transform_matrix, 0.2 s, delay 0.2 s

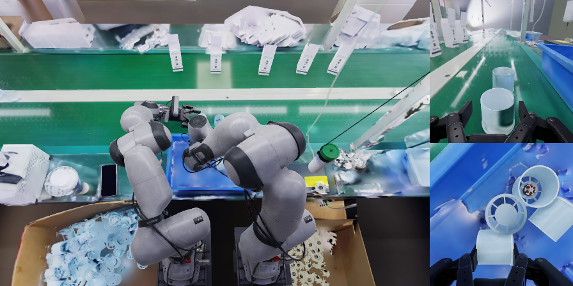R 410 86 52, 0 -2 -100, -68 -74 1, 53. L 664 100 42, 1 -96 -28, -100 -2 1, 74. Camera -107 46 1220, 46 -2 -89, -2 -100 1
right matrix: 0.737 -0.676 -0.005 0.410 -0.676 -0.737 -0.016 0.086 0.007 0.015 -1.000 0.052; gripper: 0.053
left matrix: 0.015 -1.000 0.012 0.664 -0.275 -0.015 -0.961 0.100 0.961 0.011 -0.276 0.042; gripper: 0.074

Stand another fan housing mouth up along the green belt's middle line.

right matrix: 0.819 -0.573 -0.005 0.441 -0.553 -0.793 0.256 0.070 -0.151 -0.207 -0.967 0.145; gripper: 0.012
left matrix: 0.029 -0.995 -0.093 0.638 -0.432 0.071 -0.899 0.118 0.902 0.066 -0.428 0.135; gripper: 0.080
